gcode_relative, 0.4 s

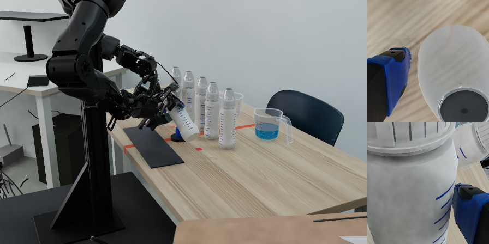R 205 -120 136, 91 28 -29, 40 -51 76, 47. L 272 150 23, 19 -16 -97, -69 -73 -1, 47. Camera -270 -1127 508, 42 84 -34, 90 -45 0

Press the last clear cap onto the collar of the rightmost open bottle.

T1 G91 G1 X0.0 Y0.0 Z0.0 A0.0 B0.0 C0.0 S27.9
T2 G91 G1 X0.4 Y0.1 Z5.3 A0.0 B0.0 C0.0 S24.7
